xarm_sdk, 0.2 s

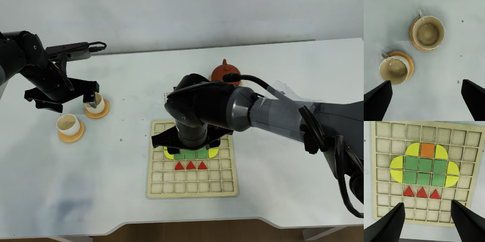R 288 3 98, 14 2 -99, 12 -99 0, 59. L 411 289 120, 17 -2 -98, 6 -100 3, 83. Camera 20 -2 630, 54 4 -84, -3 -100 -7
right.set_servo_cartesian([288.2, 3.1, 97.7, -180.0, -8.2, 7.1])
right.set_gripper_position(501)
left.set_servo_cartesian([410.8, 288.5, 120.1, 178.4, -9.8, 3.6])
left.set_gripper_position(711)

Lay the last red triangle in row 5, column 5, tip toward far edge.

right.set_servo_cartesian([287.8, 4.1, 95.7, -179.9, -7.9, 7.3])
right.set_gripper_position(512)
left.set_servo_cartesian([410.7, 288.3, 120.0, 178.4, -9.8, 3.6])
left.set_gripper_position(713)
